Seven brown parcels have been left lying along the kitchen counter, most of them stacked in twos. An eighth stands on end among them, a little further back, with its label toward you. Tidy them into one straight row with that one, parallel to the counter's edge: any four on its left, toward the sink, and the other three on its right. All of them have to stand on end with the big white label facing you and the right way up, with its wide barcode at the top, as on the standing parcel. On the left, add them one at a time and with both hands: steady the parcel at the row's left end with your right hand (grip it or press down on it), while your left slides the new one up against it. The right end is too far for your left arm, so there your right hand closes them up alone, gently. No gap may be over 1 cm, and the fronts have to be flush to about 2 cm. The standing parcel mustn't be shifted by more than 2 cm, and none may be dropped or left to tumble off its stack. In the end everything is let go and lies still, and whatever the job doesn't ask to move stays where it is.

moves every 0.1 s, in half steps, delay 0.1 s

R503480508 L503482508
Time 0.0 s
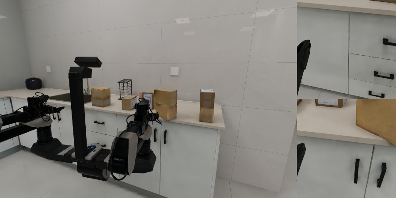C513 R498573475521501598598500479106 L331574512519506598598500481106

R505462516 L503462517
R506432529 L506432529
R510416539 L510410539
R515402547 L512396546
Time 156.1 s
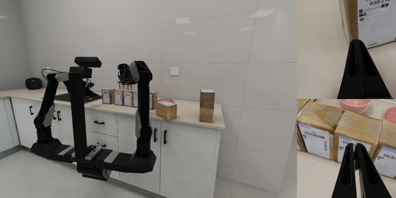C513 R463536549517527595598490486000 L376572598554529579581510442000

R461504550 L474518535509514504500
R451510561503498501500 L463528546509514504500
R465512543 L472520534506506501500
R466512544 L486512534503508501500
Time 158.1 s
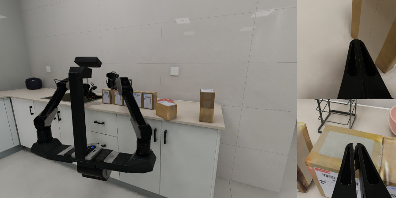C513 R430550592515517597599499484000 L382581618578531555557501418000

R491524515
R497522507
R499518503
R500520500
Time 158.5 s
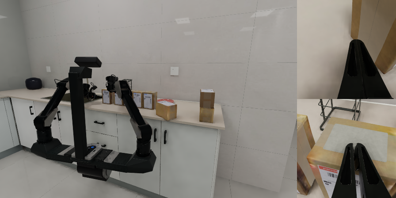C513 R429555594515516597599500484000 L382581618578531555557501418000

R502510499
R502512499
R502516499
R502522499
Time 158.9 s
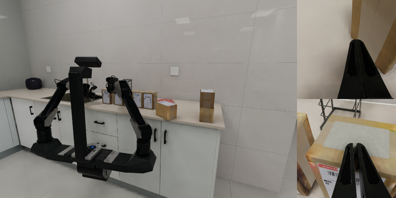C513 R429556594515514598599502484000 L382581618578531555557501418000

R502528499
R502532499
R503532501493500497500
R503532501492500495500
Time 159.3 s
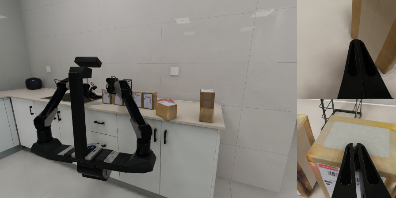C513 R429556594515512598599503484000 L382581618578531555557501418000

R503530501492500495500
R501530502492500495500
R501530502492500495500
R503530501492500495500
R500528500492500495500
R500528500492500495500
R500526500492500495500
R500526500492500495500
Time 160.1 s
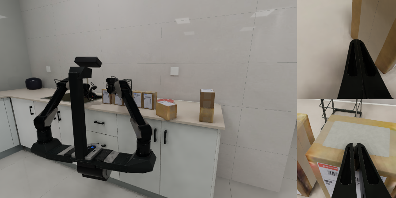C513 R429556594515512598599503484000 L382581618578531555557501418000

R501526502492500495500
R501526502495500496500
R501526502495500496500
R501526502493500497500
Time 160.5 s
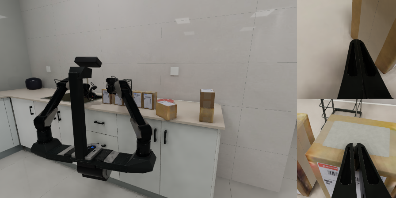C513 R429556594515512598599503484000 L382581618578531555557501418000

R500526500492500495500
R501526502492500495500
R501526502492500495500
R501526502494500494500
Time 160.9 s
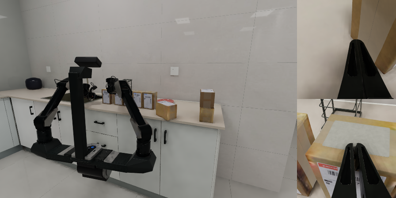C513 R429556594515513598599503484000 L382581618578531555557501418000

R501526502495500496500
R501526502495500496500
R501526502493500497500
R501524502493500497500
